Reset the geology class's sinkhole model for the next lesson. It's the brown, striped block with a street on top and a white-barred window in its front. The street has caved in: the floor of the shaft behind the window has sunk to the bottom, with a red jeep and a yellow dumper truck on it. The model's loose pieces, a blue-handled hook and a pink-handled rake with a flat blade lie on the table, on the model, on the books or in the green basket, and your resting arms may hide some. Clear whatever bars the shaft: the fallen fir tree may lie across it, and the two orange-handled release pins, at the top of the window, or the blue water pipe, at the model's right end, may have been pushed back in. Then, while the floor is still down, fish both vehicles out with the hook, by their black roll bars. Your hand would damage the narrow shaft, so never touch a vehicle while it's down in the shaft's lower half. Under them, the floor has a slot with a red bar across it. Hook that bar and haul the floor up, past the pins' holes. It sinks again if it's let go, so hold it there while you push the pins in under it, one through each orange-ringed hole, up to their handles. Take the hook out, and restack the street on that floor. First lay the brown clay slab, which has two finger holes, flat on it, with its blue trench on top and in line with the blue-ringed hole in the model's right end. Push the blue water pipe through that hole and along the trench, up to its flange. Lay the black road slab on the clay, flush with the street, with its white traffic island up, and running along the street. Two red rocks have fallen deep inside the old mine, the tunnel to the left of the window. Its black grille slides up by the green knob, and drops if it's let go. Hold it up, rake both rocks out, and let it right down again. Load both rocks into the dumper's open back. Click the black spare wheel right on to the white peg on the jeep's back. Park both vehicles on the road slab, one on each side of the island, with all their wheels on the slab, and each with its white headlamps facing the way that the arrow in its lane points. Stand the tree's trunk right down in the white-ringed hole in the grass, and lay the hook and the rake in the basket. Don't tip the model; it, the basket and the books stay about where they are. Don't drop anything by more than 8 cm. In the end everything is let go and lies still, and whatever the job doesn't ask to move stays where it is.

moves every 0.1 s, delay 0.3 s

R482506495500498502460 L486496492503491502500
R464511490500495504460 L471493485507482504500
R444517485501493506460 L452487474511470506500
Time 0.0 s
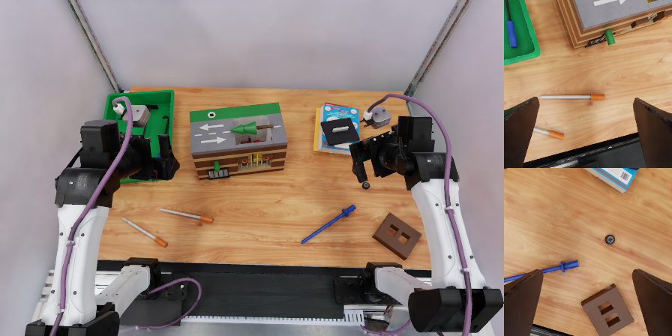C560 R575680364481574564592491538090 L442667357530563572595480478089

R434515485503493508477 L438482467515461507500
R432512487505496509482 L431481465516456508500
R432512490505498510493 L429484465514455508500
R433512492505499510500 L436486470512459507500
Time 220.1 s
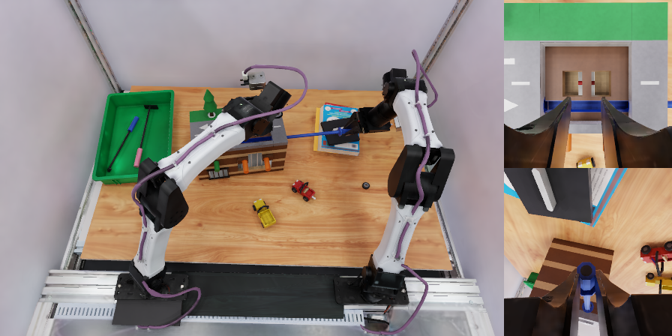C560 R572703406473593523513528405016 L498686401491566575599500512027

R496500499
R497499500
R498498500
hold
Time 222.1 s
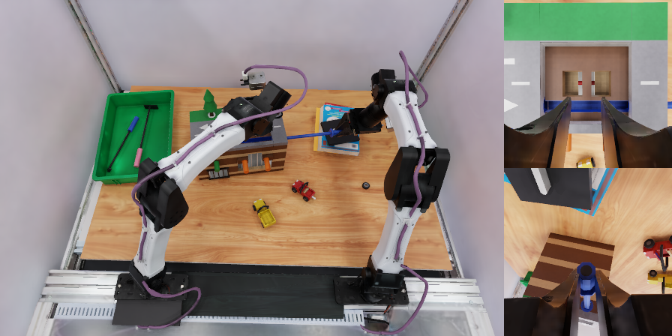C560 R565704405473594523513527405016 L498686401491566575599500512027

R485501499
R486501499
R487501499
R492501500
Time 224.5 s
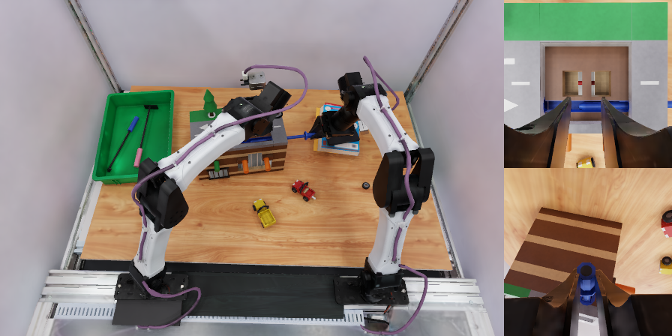C560 R544704403472593523514527405016 L498686401491566575599500512027

R487499497
R492499498
R496499499
R498499499
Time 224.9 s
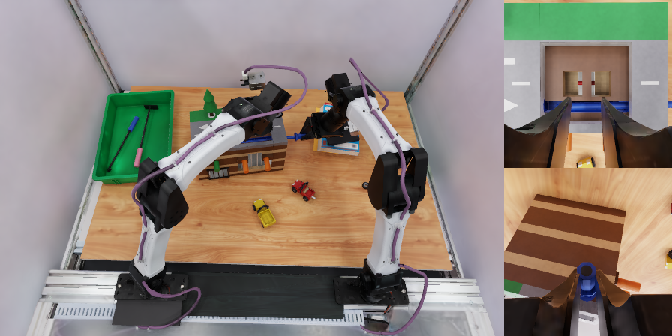C560 R536704401472593523514527405016 L498686401491566575599500512027

R497499499
R496499499
R495499499
R495499499
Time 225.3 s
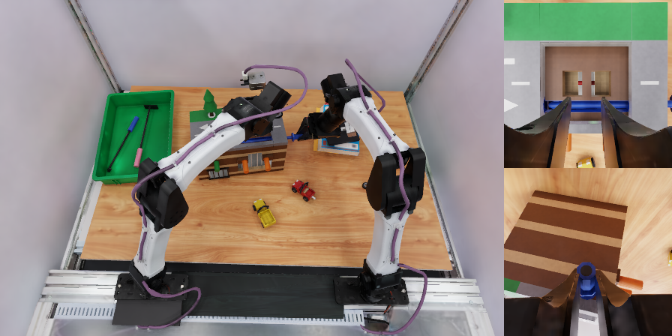C560 R535704401472593523513527405016 L498686401491566575599500512027

R496499499
R496499500
R495499500
R493499499
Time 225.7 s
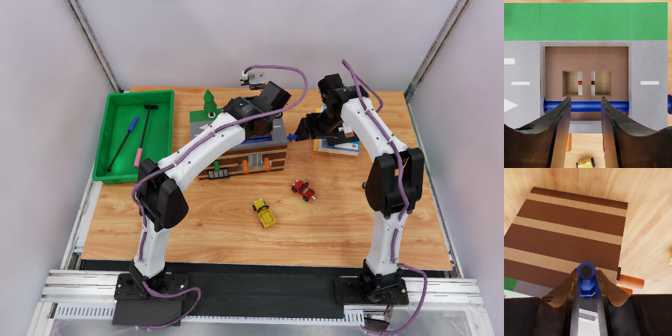C560 R533704401472593522513527405016 L498686401491566575599500512027

R492499499
R490499499
R492499499
R494499499
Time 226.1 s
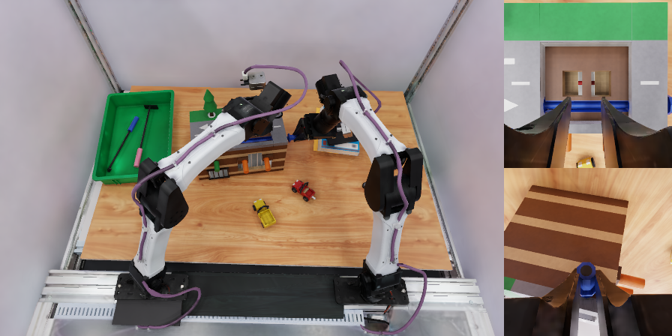C560 R532704401473593523513527405016 L498686401491566575599500512027

R498499501
hold
hold
R499499501500500501540
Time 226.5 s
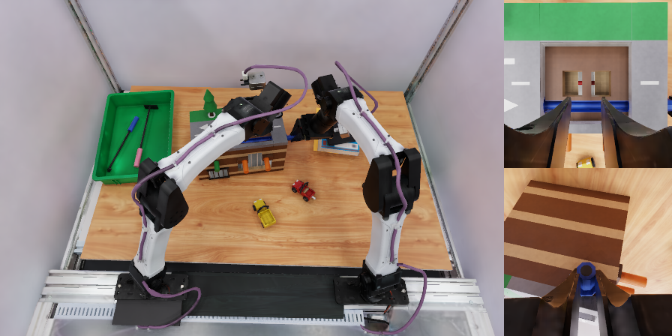C560 R530704400473593523513527405016 L498686401491566575599500512027

R499499501500500501540
R499499501500500501540
R500499501500500500528
R500499501500500500525
R500500501500500500515
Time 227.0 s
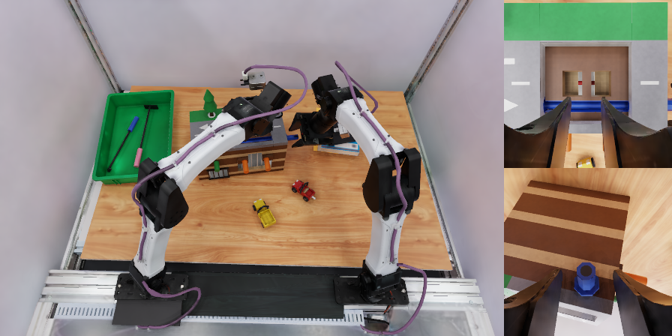C560 R530704400473593523513527405056 L498686401491566575599500512027

hold
R501502499
R500502499
R500502499
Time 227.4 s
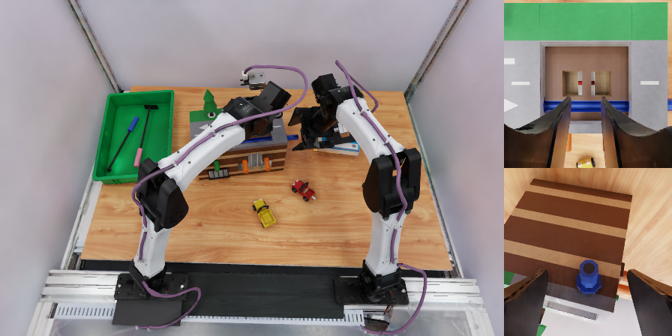C560 R530703401472593524512528405080 L498686401491566575599500512027

R500502499
R500502499
R503490497
R506478495
R510463493501498499500
R515454492502496499500
R521473500511486496500
R527494510519476492500
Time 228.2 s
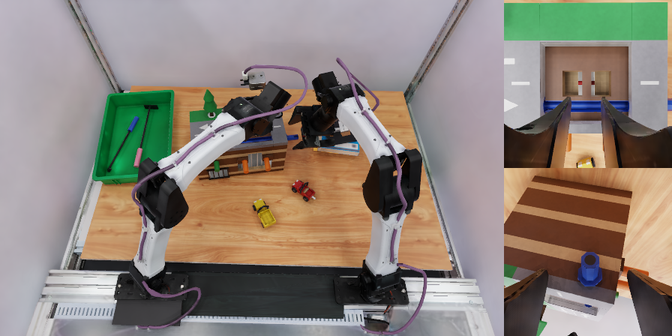C560 R530698401472593525512529405080 L498686401491566575599500512027

R532515517525469488500
R532521525531464485500
R532518529536462483500
R533512532540461481500
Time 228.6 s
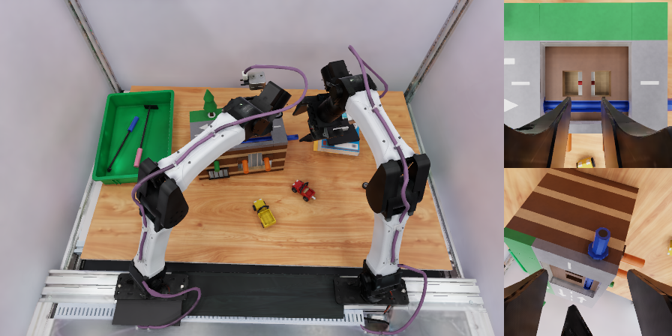C560 R536693402472591531528538412080 L498686401491566575599500512027

R536507532543462478500
R539504533544463476500
R541503531544465472500
R543501531544466470500
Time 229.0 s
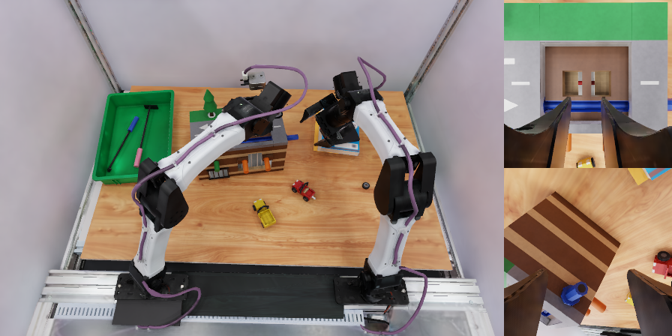C560 R546704407473586544560551438080 L498686401491566575599500512027

R544499529543468466500
R546495527543470464500
R545490524541473463500
R545486521540476463500
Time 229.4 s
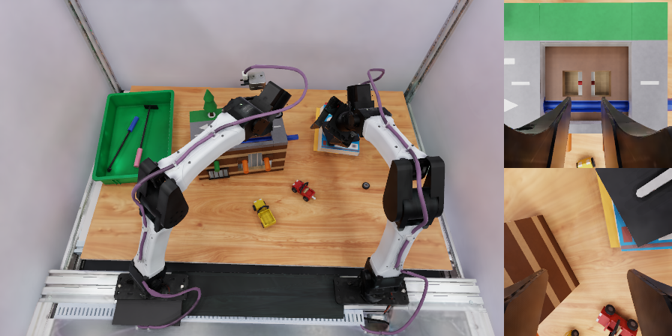C560 R558711411475575561586547477080 L498686401491566575599500512027

R538481519535481467500
R532479517530484471500
R521477515523490480500
R513478512517493487500
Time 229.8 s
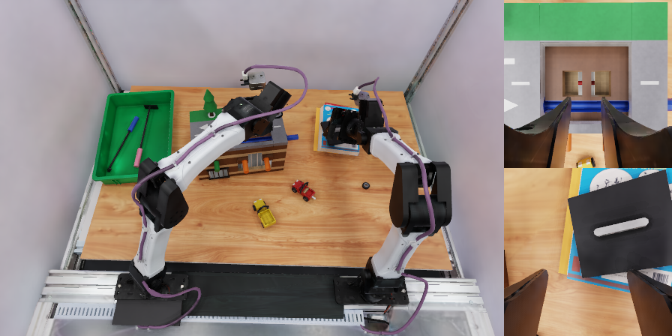C560 R570715414479563575597521510080 L498686401491566575599500512027

R508481508513497493500
R507485505510498495500
R506487503508499497500
R506488502507499497500
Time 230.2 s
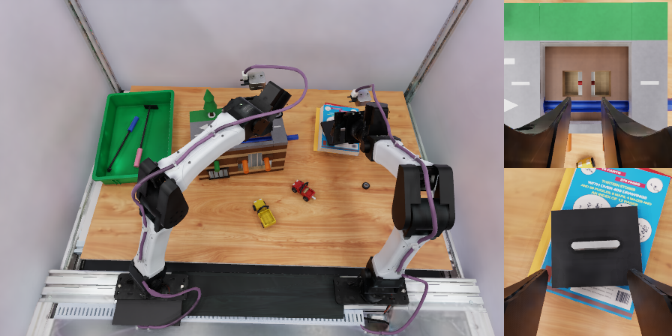C560 R573712417481556581598505520080 L498686401491566575599500512027

R505489502506500498500
R503492503505500499500
R501496502
hold
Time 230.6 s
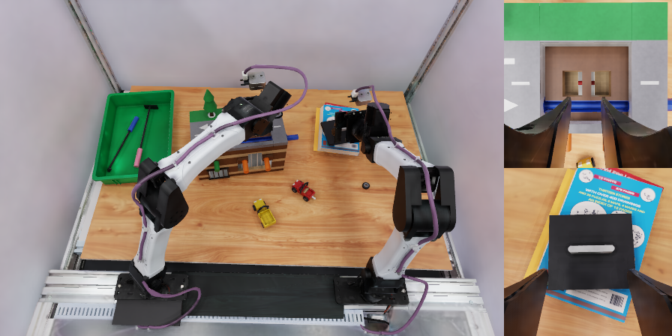C560 R574710417481552583598501521080 L498686401491566575599500512027

R500503499
R500503499
R500503499
R500502499
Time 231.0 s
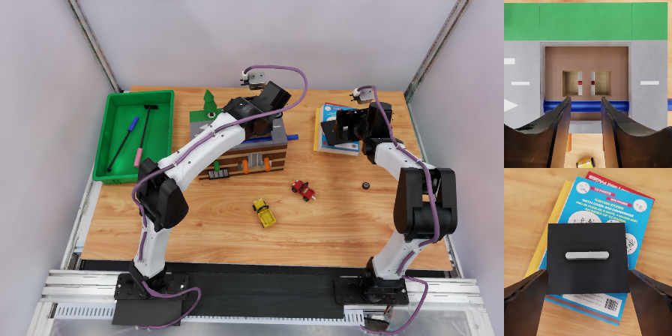C560 R575708418482549585598500521080 L498686401491566575599500512027

R500502499
R500502499
R499502499
R499502499
R499502499
R498507506
R497513513
R495520521
R494525530
R495521529
R496513526
R496506519504500500500
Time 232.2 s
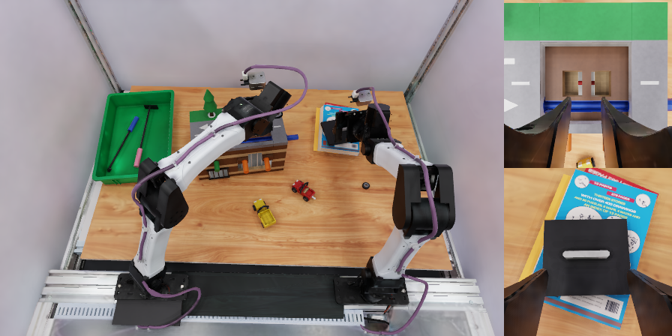C560 R575715420482553583598501521080 L498686401491566575599500512027

R496503517504500500500
R496500515504500500500
R496500512
R496500511
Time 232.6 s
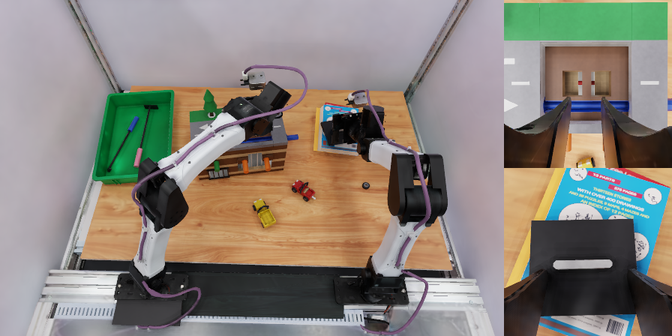C560 R575720423482553583598501521080 L498686401491566575599500512027

R496501510
R496501509
R496500509
R496501508
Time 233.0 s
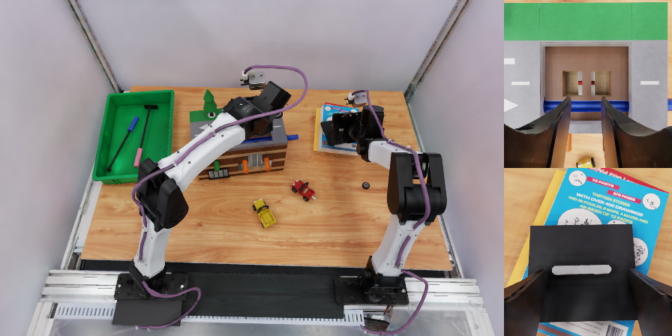C560 R575720424482552584598501521080 L498686401491566575599500512027

R496501505
R497501502
hold
hold
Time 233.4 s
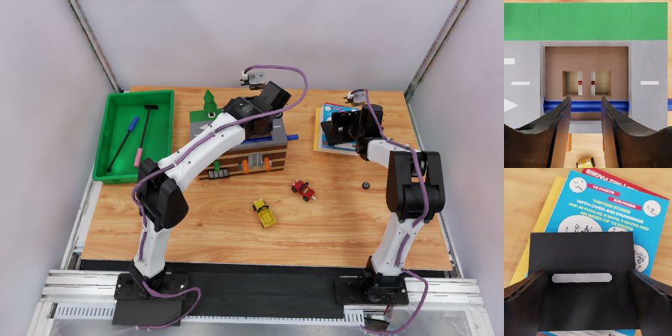C560 R574720426481550584598500522080 L498686401491566575599500512027

hold
hold
R501501499499501500460
R501501499499501500460
R501501499499501500460
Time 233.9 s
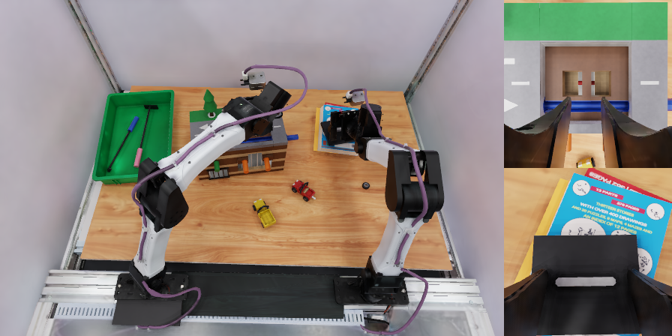C560 R574720426481550584598501522080 L498686401491566575599500512027

R501501499499500500460
R501501499499500500460
R501501499499500500460
hold
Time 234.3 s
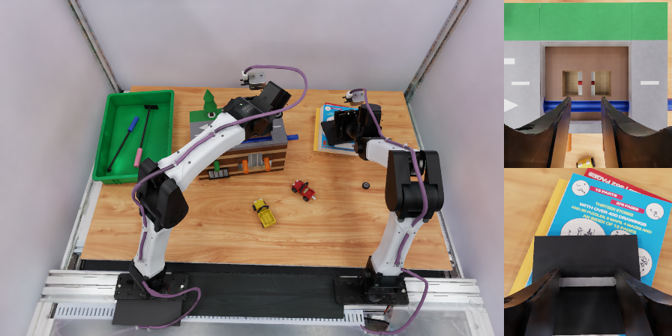C560 R574720426481550585598501521055 L498686401491566575599500512027

hold
hold
hold
R500489499 L490495494501500499500
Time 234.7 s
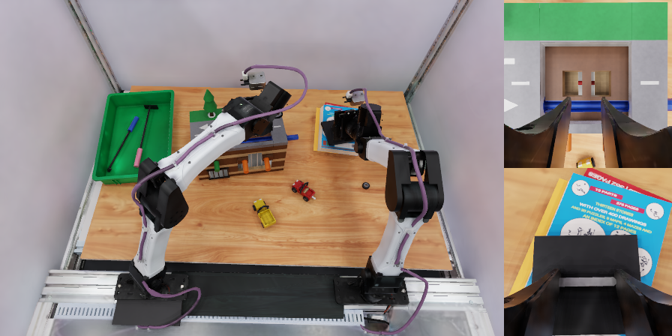C560 R574720426481550584598501521055 L498686401491566575599500512027

R500478499 L481490486502500497500
R489461496 L467482475503500495500
R478445493 L459467470505500492500
R462431489504501500490 L456458469507501489500
R451420489506501501490 L453459470507501489500
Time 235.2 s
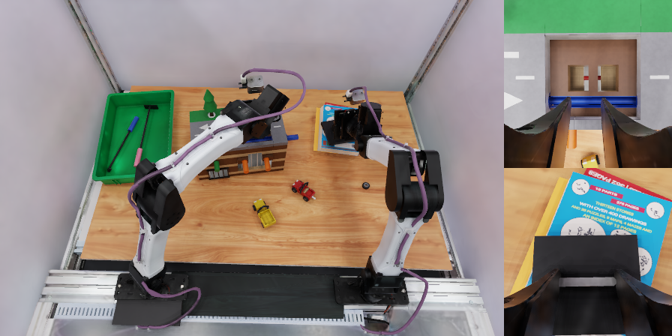C560 R574720426481553582598502521055 L494688396490567573599502512027

R448421488506502501490 L453468469505501491500
R452429487505504501490 L455475469504502492500
R455439485503505501490 L461481471502503493500
R456444483502506501490 L465485474501503495500
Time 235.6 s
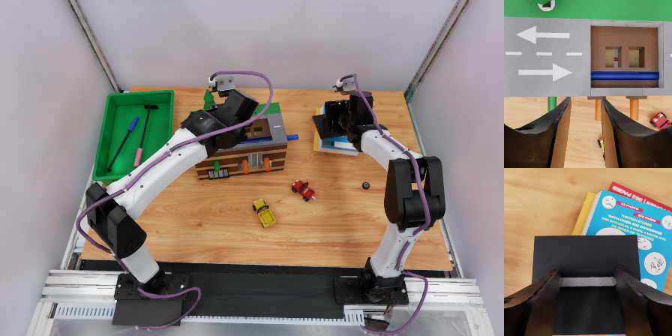C560 R559702424480553583597501524055 L479673385497562578599490512027

R452448482502506501490 L474490480500503496500
R449449481502507501490 L481497483499503499500
R446458481502507501490 L489506490497503501500
R444469481502507501490 L495510495496503502500
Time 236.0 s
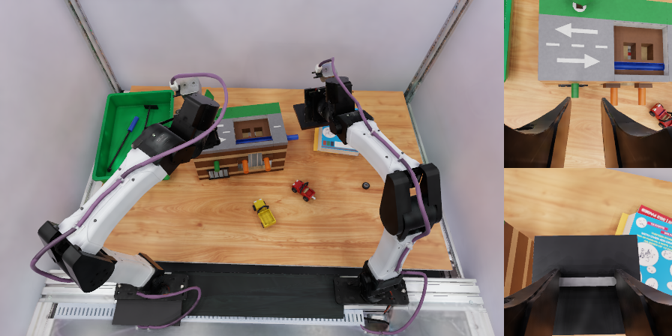C560 R541688420480552583597500523055 L466664377502558582597480511027

R444487483500508500490 L498511499497502502500
R443502484498508499490 L499511500497502502500
R447507486498508499490 L499510500497501502500
R451506487500508500490 L499508500
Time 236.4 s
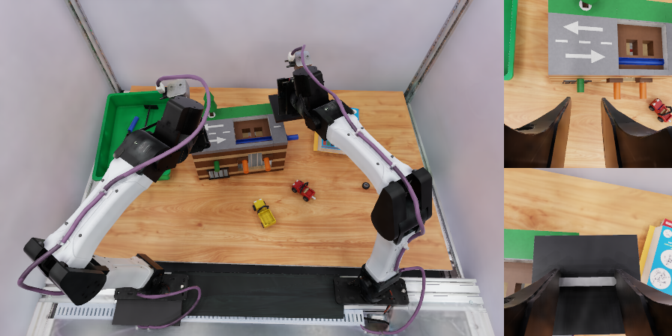C560 R519675414480549585597501522055 L464663374504558581597479510027

R468509489501508501490 L499507500
R481512491502507501490 L500506500
R493512495503507501490 L500504501
R498511498503506501490
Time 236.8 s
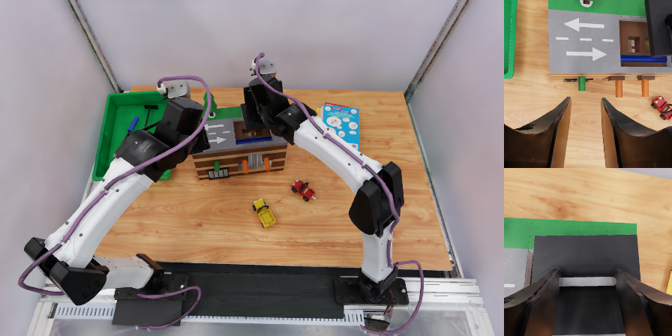C560 R500679409482552583598500521055 L464664374504559581598480509027

R500509501503505501490
R500504502503503501490
R500500503504503502490
R500500503503502501490
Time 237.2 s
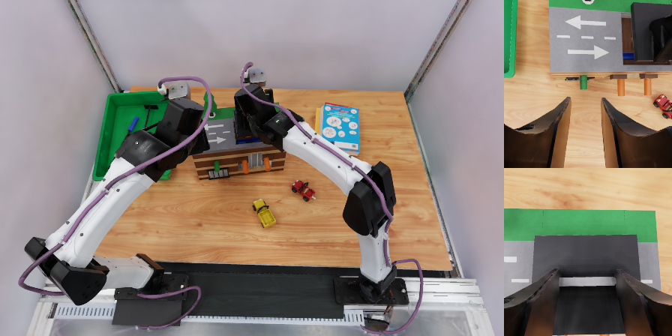C560 R498683406485553584598500517055 L464665374504560580598481509027

R500501502503502501490
R500500502503502501490
R500500502502502501490
R500498501
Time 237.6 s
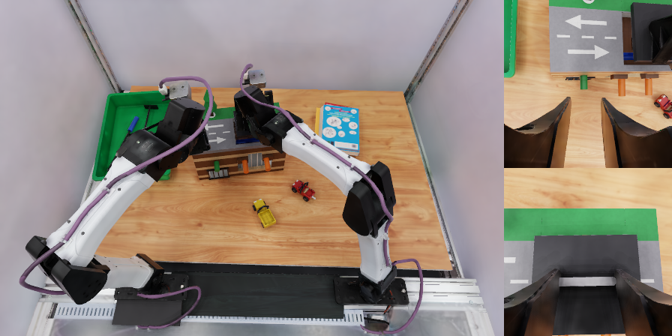C560 R498683407486552584599500516055 L464665374504560580598481509027

R499496501
R500497500
R500498500
hold
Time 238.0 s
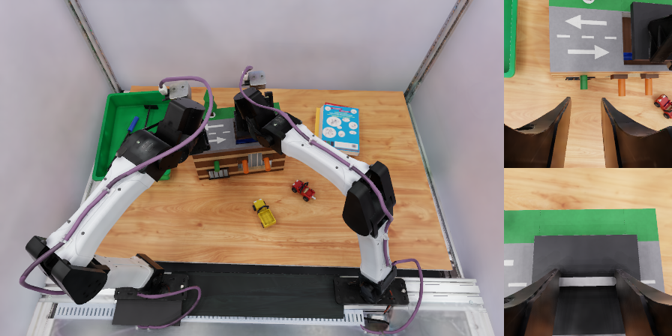C560 R498683407487550585599500515055 L464665374504560580598481509027

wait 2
R500501498499499500490
R499503497498498499490
R498505496498497499490
R498507496498497499490
R498510496498497499490
R498509497498497499490
R497507498499497500490
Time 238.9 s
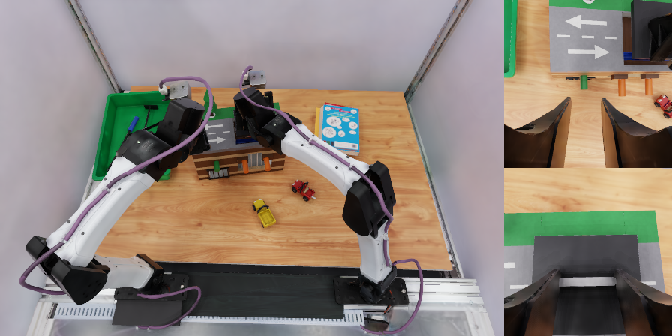C560 R498684407487550585599500515055 L464665374504560580598481509027

R496505498500497501490
R496507498500497501490
R496507498500497501490
R496503499500497501490
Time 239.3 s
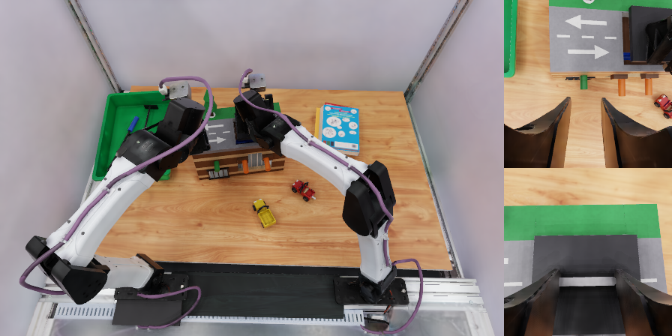C560 R498687407488551585599499515055 L464665374504560580598481509027

R496502499500497501490
R497504498500497501490
R497506498500497501490
R497506498
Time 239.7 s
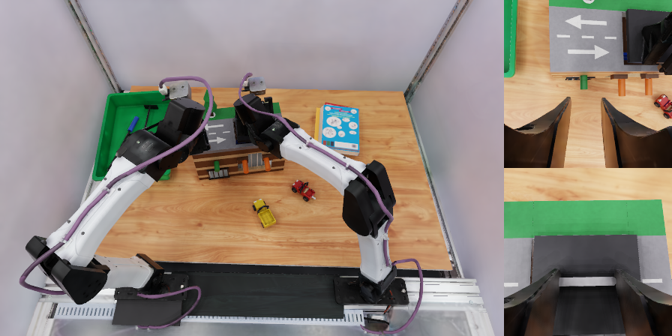C560 R498689407488551585599499515055 L464665374504560580598481509027

R497506498498497500490
R497506498498497500490
R497506498498497500490
R497506498498497500490
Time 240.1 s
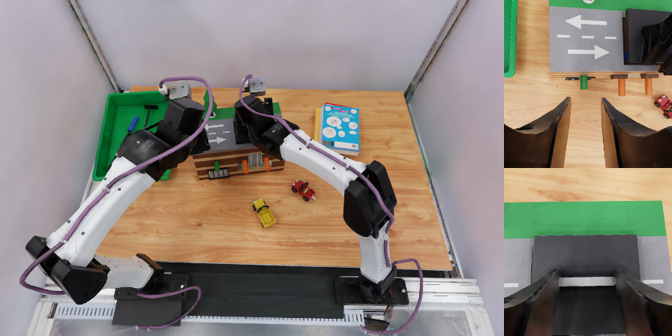C560 R498689407487550586599500515055 L464665374504560580598481509027

R497506498498497500490
R497506498498497500490
R497506498498497500490
R498505498
R499505498
R499505498
R500505498
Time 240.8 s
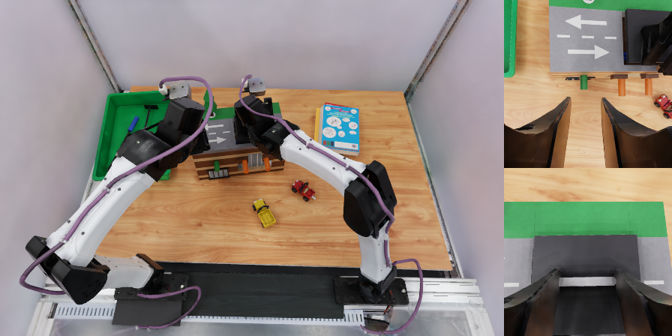C560 R498689407486550586599499516055 L464665374504560580598481509027

R500505498
R500505498
R501504499
R502501500
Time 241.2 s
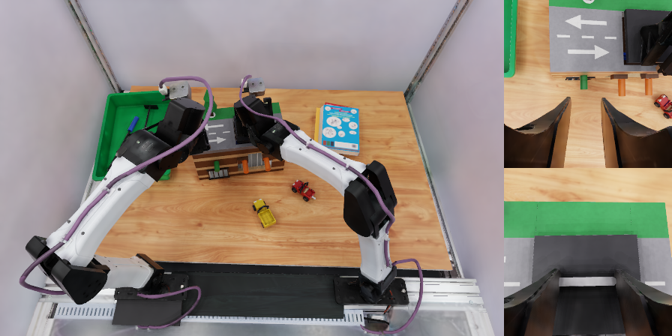C560 R497689407485550585599500517055 L464665374504560580598481509027

R502500500
R502500500
R502500500
R502500500
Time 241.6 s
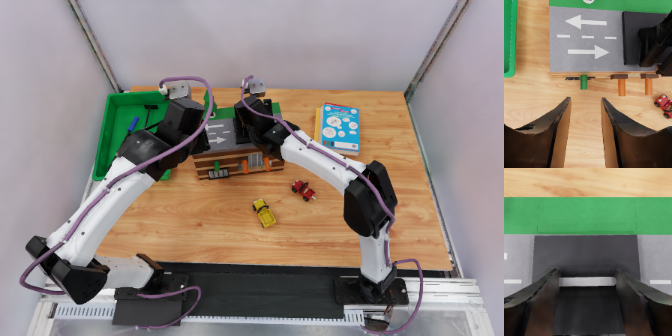C560 R497690406484551584598502518055 L464665374504560580598481509027

hold
R501502500
R501504500501501499490
R501506500
R501508500502501499490
R501506500
R501504500
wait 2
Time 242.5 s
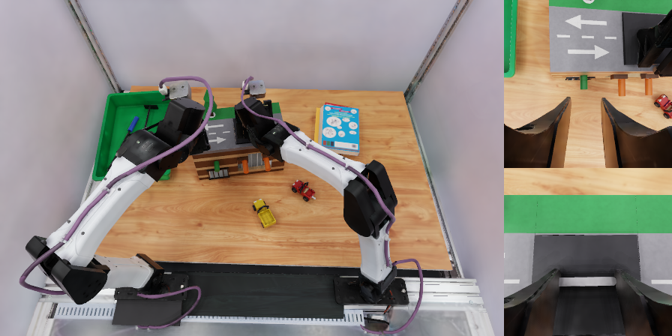C560 R497692406484551585598502517055 L464665374504560580598481509027

R501500500502501499516 L500499500500500500515
R501500500502501499516 L500499500500500500515
R501500500501501500515 L500499500500500500511
R503500500
